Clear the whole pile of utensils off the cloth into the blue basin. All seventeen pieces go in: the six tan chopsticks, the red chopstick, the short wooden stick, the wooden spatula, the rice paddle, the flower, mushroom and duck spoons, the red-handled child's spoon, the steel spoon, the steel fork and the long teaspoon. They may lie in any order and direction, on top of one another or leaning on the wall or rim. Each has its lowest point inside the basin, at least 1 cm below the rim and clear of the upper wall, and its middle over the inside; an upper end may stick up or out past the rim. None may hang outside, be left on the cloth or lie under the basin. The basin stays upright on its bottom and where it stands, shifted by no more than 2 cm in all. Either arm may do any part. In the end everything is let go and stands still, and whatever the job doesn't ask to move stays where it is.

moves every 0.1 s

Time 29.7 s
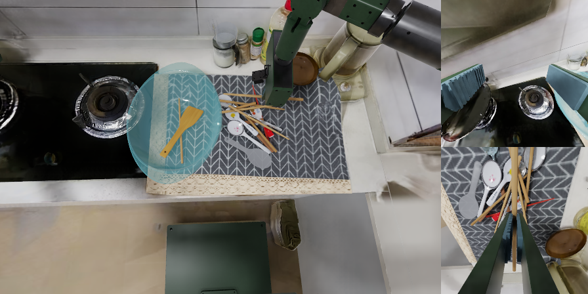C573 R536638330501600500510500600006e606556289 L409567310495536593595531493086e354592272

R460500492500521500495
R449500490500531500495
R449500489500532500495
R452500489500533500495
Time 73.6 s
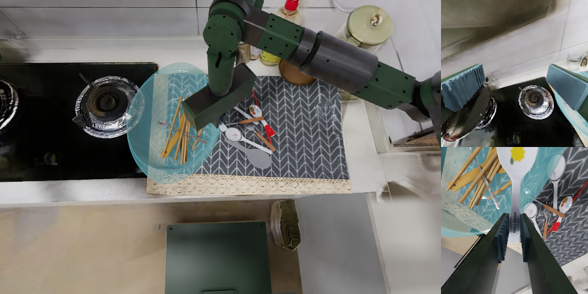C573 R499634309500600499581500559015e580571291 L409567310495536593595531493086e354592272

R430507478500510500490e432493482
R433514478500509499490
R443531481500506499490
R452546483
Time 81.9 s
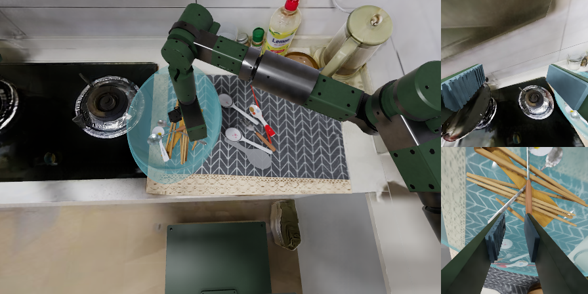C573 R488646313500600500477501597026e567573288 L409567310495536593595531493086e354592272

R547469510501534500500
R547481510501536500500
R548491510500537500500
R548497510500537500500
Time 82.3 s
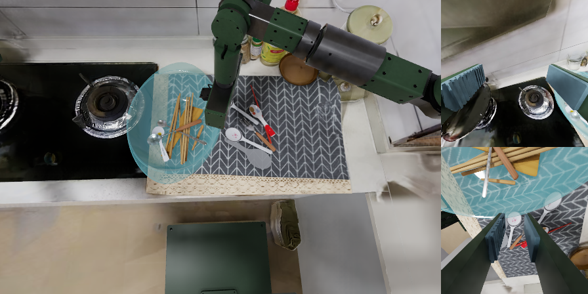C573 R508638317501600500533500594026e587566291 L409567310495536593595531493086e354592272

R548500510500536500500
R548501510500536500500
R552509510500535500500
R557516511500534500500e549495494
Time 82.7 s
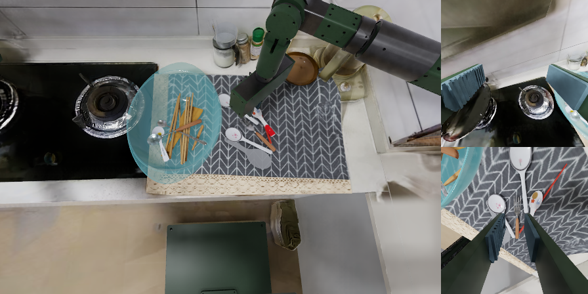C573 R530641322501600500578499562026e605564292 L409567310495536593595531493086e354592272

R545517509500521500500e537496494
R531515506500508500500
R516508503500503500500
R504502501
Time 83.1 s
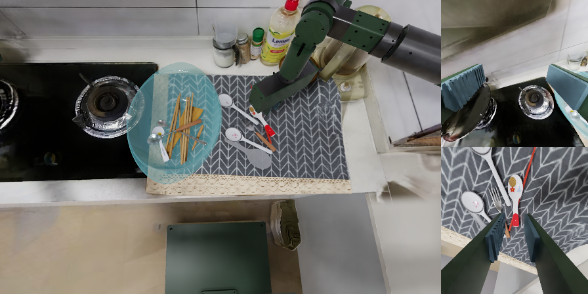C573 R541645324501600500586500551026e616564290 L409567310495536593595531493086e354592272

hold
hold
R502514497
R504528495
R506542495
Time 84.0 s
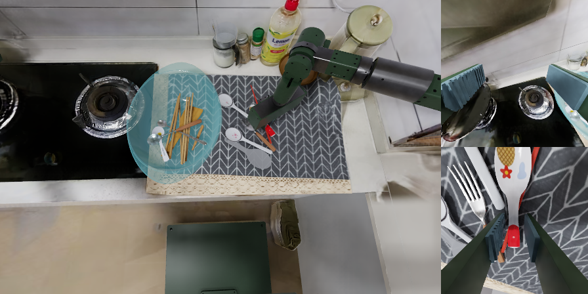C573 R543668322501600500585499552021e618575292 L409567310495536593595531493086e354592272

R500504500500500500474
R500501500500500500485
R500500500500500500485
R500500500500500500485
hold
R500492500
R500484500
R500470500
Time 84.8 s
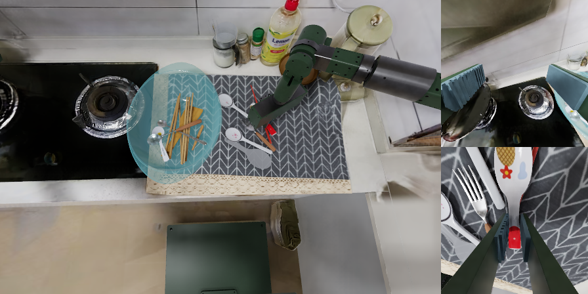C573 R543664322501600500585499552015e618573292 L409567310495536593595531493086e354592272

R500458500
R499449501
R500445501
R500458501
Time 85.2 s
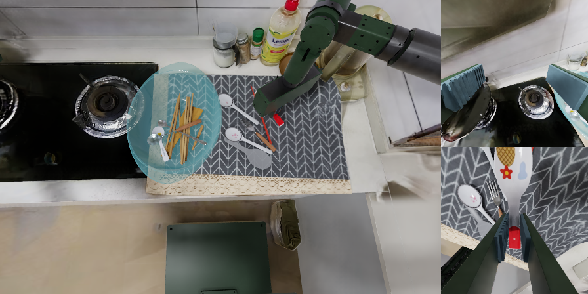C573 R543643322501600500585499552015e618563290 L409567310495536593595531493086e354592272

R500472501
R499486501
R499497500e499494498
Re499495498
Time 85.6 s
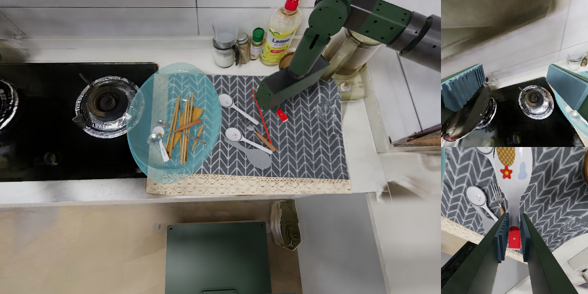C573 R544638322501600500586499552015e618559288 L409567310495536593595531493086e354592272

hold
hold
hold
R489500498
R477499497
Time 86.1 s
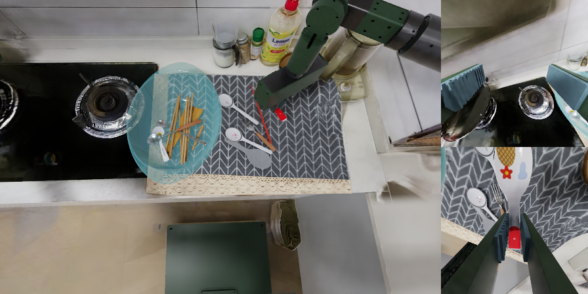C573 R543638323501600500586499551015e617558288 L409567310495536593595531493086e354592272

R458500494
R444500492
R438500491
R437501491
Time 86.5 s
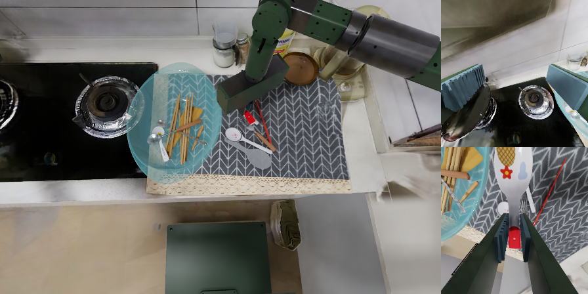C573 R518637320500600501586499551015e595559290 L409567310495536593595531493086e354592272

R437501490
R437500490
R442506491e441505490
R447513491e446510488
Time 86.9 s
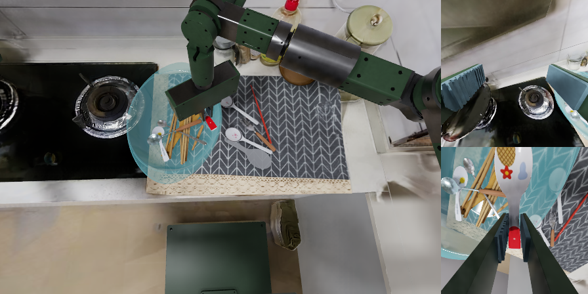C573 R492639315500600500586500551015e571562287 L409567310495536593595531493086e354592272

R467530494
R484546496
R495538498
R499525499
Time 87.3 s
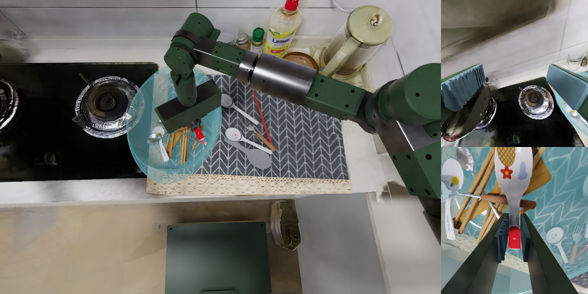C573 R486654314501600500586499552015e563571287 L409567310495536593595531493086e354592272

R500512500499500500516
R500504500499500500516
R500501500500500500508
hold
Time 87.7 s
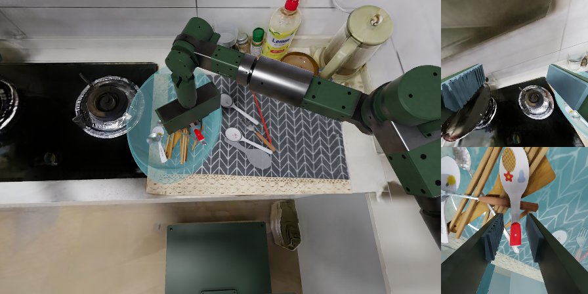C573 R485656314500600500586500552030e563572287 L409567310495536593595531493086e354592272

hold
hold
hold
hold
R503488501
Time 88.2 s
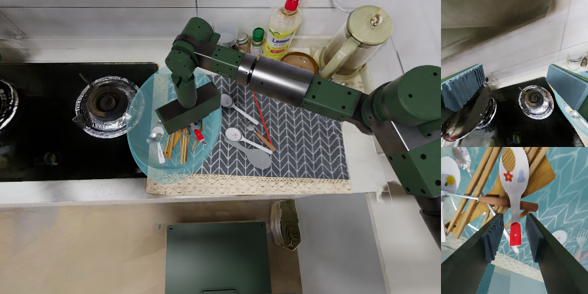C573 R486655314501600500586500552030e563571287 L409567310495536593595531493086e354592272

R505475502
R520462507500503500489
R535454512500506500489
R550470518501509501500
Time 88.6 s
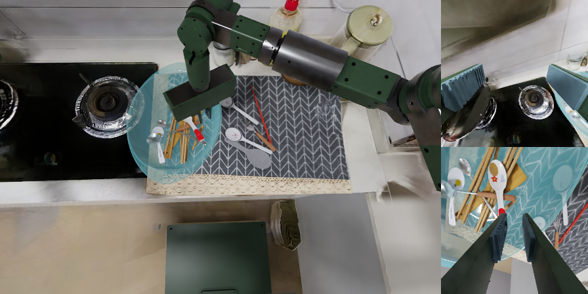C573 R493642316501600500587499548021e570564287 L409567310495536593595531493086e354592272

R560488521501511501500
R564497522500511500500
R564500522500511500500
R563508521500510500500
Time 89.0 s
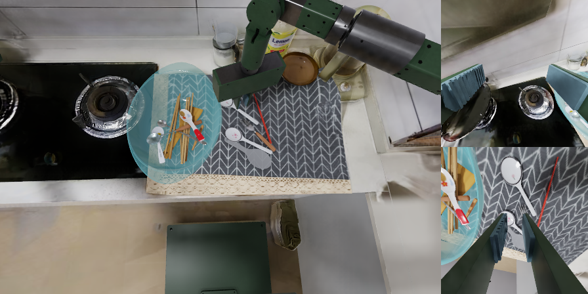C573 R523639327500600500595500532020e596560291 L409567310495536593595531493086e354592272

R562516521500509500500
R546516516500506500500
R531516510
R515509505
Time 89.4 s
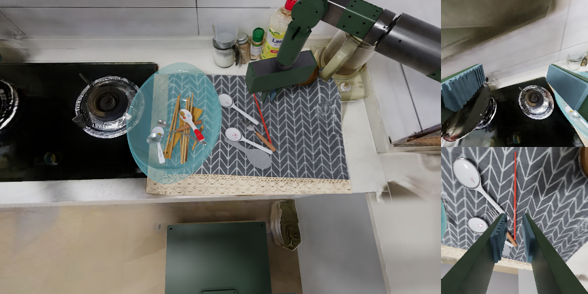C573 R540646333500600500597500525020e610562291 L409567310495536593595531493086e354592272

R503502501e500496499
Re498495499
hold
hold
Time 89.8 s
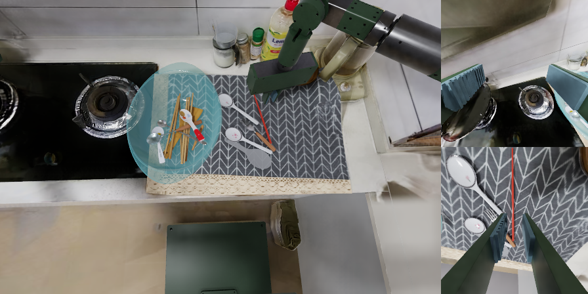C573 R541647333501600500597499525020e610562291 L409567310495536593595531493086e354592272

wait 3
R499514498
R498529496
R499543495
R499552496
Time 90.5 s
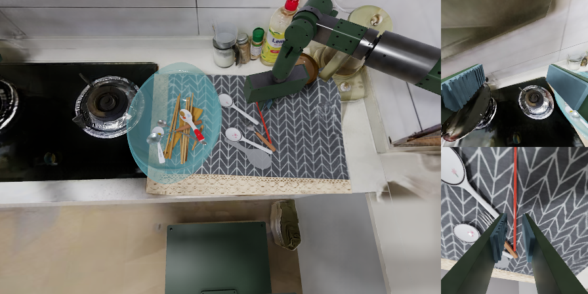C573 R540660333500600500597500525020e610568292 L409567310495536593595531493086e354592272

R499539497
R500523498
R500510500500501500480
R500503500500501500480
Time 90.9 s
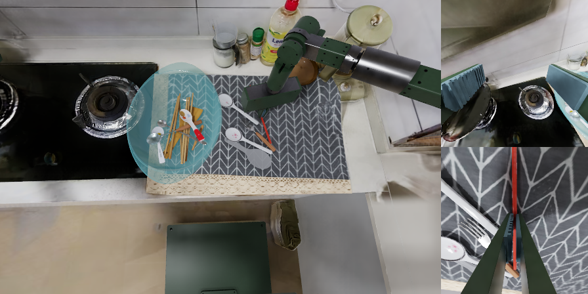C573 R540668332500600500597500525002e610573293 L409567310495536593595531493086e354592272

hold
hold
hold
hold
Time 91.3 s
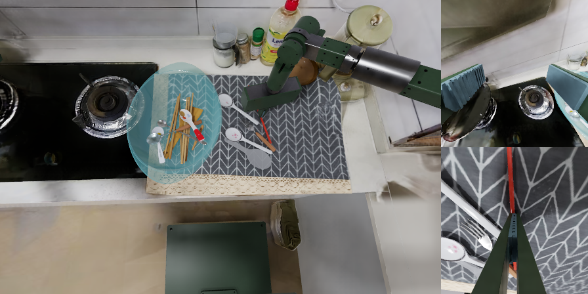C573 R540668332500600500597500524000e610573293 L409567310495536593595531493086e354592272

R500501500500500500518
R500501500500500500518
R500500500500500500508
hold
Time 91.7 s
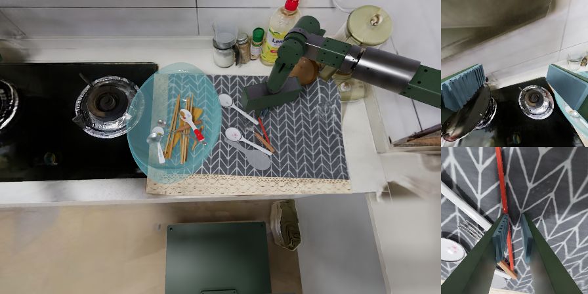C573 R540668332500600500597500524018e610573293 L409567310495536593595531493086e354592272

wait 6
R500496500
R500493500
R495492499500496500500
R491492499500492500500
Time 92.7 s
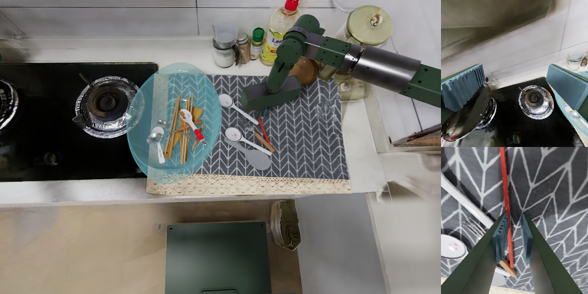C573 R539667332500600500596500528018e609573293 L409567310495536593595531493086e354592272

R494496500500495500500
hold
hold
hold
R499504501
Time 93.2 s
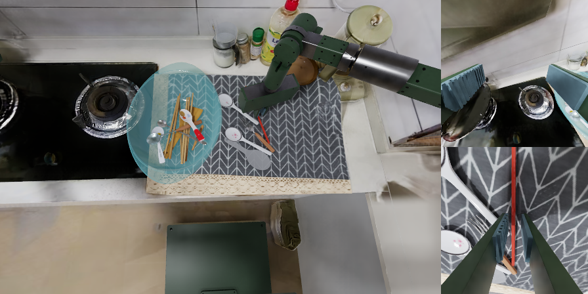C573 R538667332500600500595500531018e608573294 L409567310495536593595531493086e354592272

R498509503500501500500
R499508502
R499507500
R499503500
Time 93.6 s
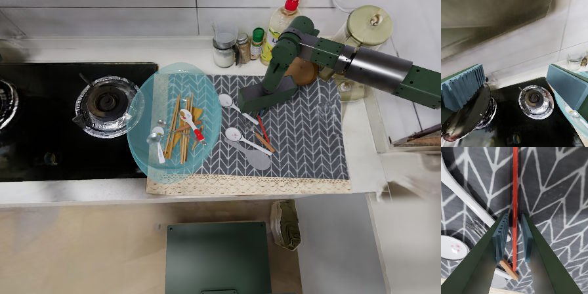C573 R537669332500600499595500530018e607574294 L409567310495536593595531493086e354592272

hold
hold
hold
R500502500
R500503500
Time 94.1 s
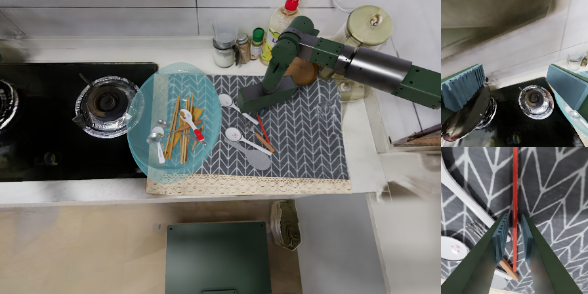C573 R537669332500600500595500530018e607574294 L409567310495536593595531493086e354592272

R500501500500500500482
R500500500500500500482
R500500501
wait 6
R500491500
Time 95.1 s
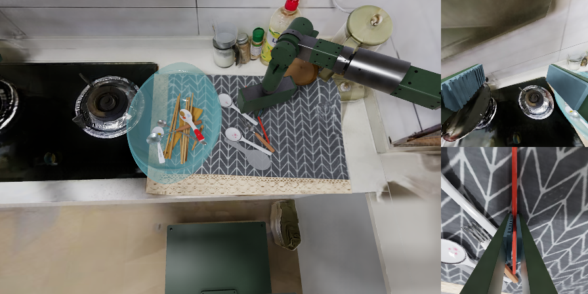C573 R537670332500600500595500530005e607574294 L409567310495536593595531493086e354592272

R500483500
R501469500
R500457500
R500449501
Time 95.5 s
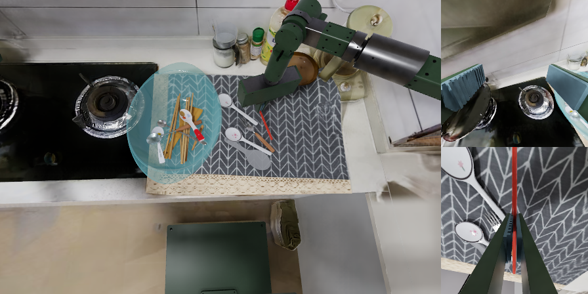C573 R536655331501600500595500531005e607567292 L409567310495536593595531493086e354592272

R500445501
R500457501
R500471501
R500486501
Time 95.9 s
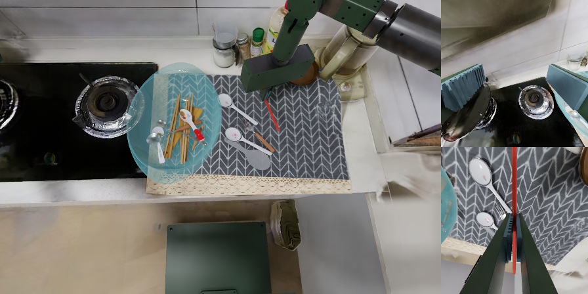C573 R536639332500600500595500531005e607558290 L409567310495536593595531493086e354592272

R500497500
hold
hold
R489500498
R477500496
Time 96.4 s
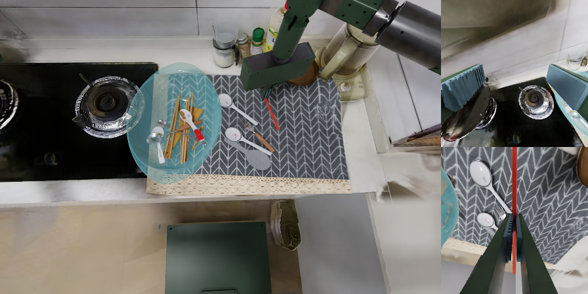C573 R535639332501600500595499530005e604558290 L409567310495536593595531493086e354592272

R459499492500502500496
R444500488
R437501486500502500496
R436500486500503500496
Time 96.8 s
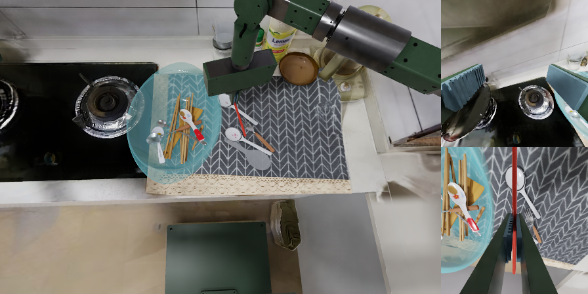C573 R511638327500600500597500526005e584560289 L409567310495536593595531493086e354592272

R437500486500503500496
R437501486500503500496
R439509486500502500496
R440516486500502500496
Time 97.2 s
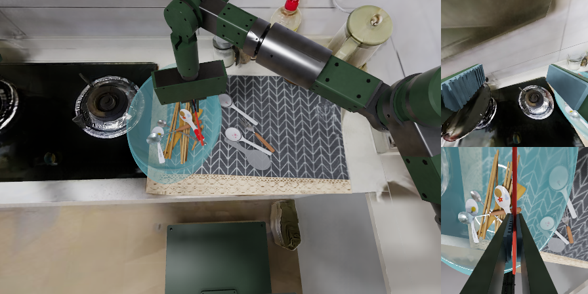C573 R484640321499600500598501521005e559566283 L409567310495536593595531493086e354592272

R452530488
R462542490
R477535494
R489526495
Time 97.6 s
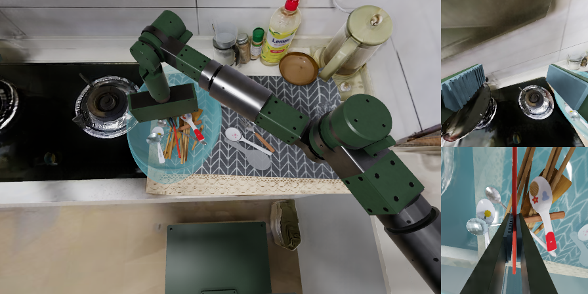C573 R470654317500600501598500521005e544582279 L409567310495536593595531493086e354592272

R495513498499501499516
R499504499499501499516e496517499
R499501499499500500506
hold
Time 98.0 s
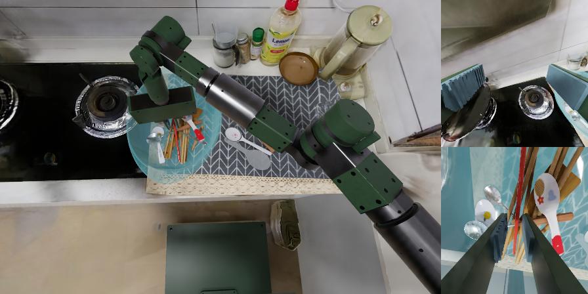C573 R469656316500600500598500521020e543588278 L409567310495536593595531493086e354592272

hold
hold
hold
R509488499
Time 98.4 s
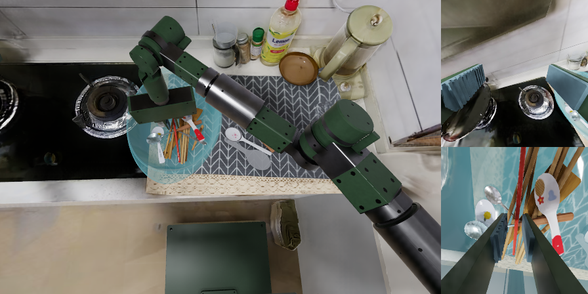C573 R470655316500600500598500521020e545588279 L409567310495536593595531493086e354592272

R517476498
R534465499500494500500
R549456497500487500500
R562469497501484500500
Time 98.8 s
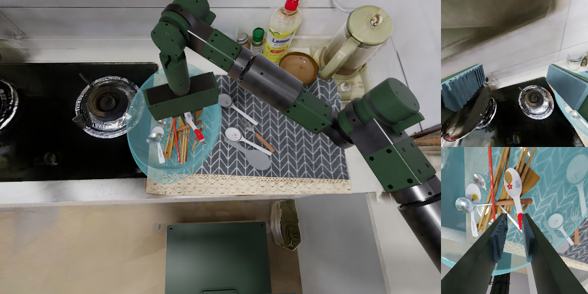C573 R486641314500600500594500534020e563586288 L409567310495536593595531493086e354592272

R568484496501482500500
R573495496500481500500e577498516
R573499496500481500500e579495509
R572507497501483500500
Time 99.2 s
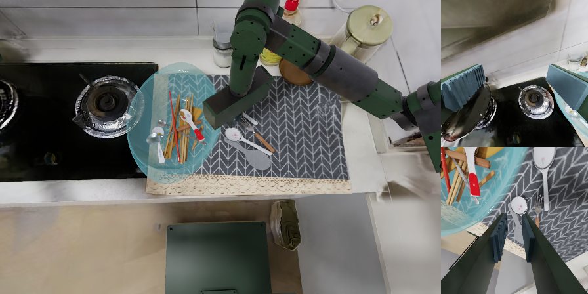C573 R517639312501600499579500561020e594587295 L409567310495536593595531493086e354592272

R570514496501485501500
R553517498500492500500
R536516500500498500500e537505494
R516508500e519500496
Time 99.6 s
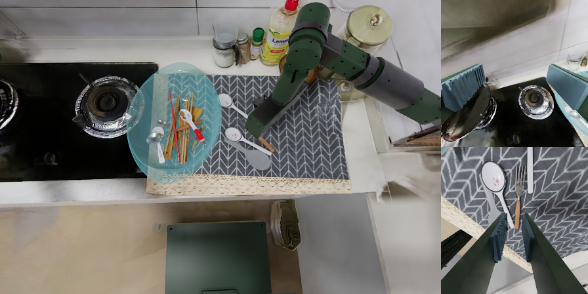C573 R537646310501600499572500570020e615590294 L409567310495536593595531493086e354592272

R504501502
R499499503
R499498503
hold
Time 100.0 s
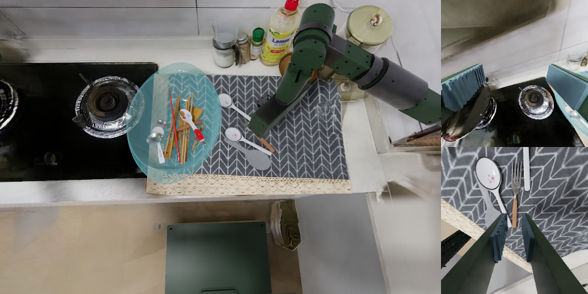C573 R538646311501600499572500569020e617590294 L409567310495536593595531493086e354592272

hold
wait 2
R499515500
R499531500500502500500
R500546500
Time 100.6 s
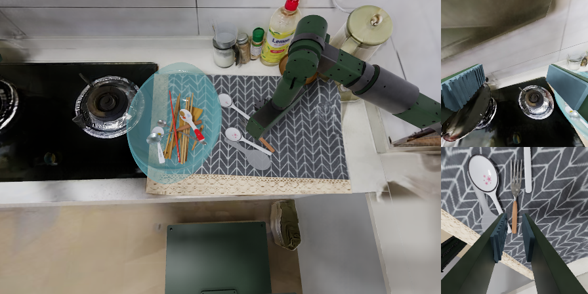C573 R538654312500600500573500568020e617594294 L409567310495536593595531493086e354592272

R499554500500503500500
R500540499e503514498
R500523499e502504499
R500510500500500500480
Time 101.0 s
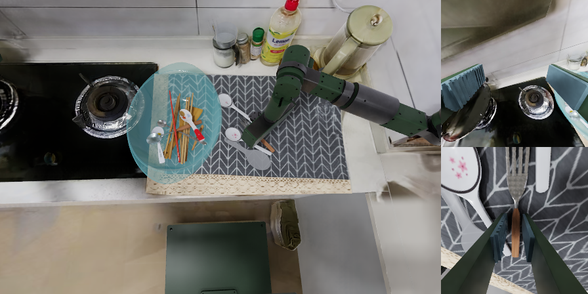C573 R537669311500600500574500567015e618601293 L409567310495536593595531493086e354592272

R500504499500500500480
R500501500500500500490
R500501500500500500490
R500500500500500500490
hold
R500492500
R500484500
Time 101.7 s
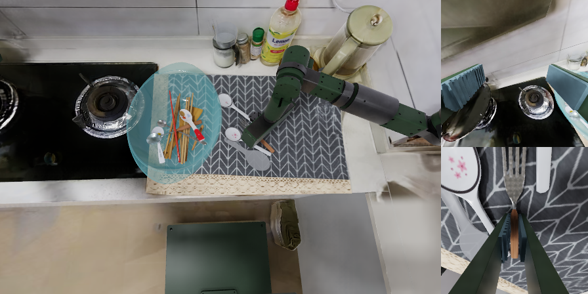C573 R537669311500600500574500567011e618601293 L409567310495536593595531493086e354592272

R500470500
R500458500
R499449501
R500445501e498459500
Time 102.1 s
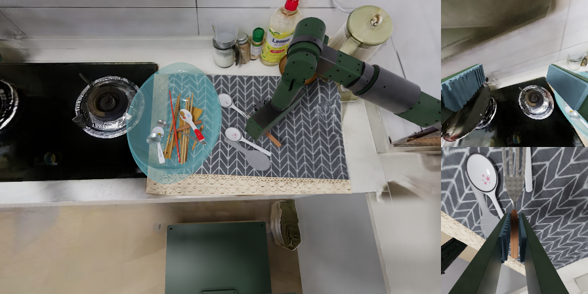C573 R537650311500600499574500567010e617590294 L409567310495536593595531493086e354592272

R500457501e499465499
R500470501
R500486500
R500496500
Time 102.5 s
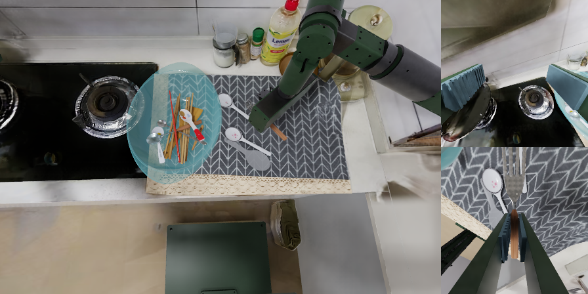C573 R538639312500600500575500567010e616581294 L409567310495536593595531493086e354592272

hold
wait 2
R487500499
R475500498
R458500496
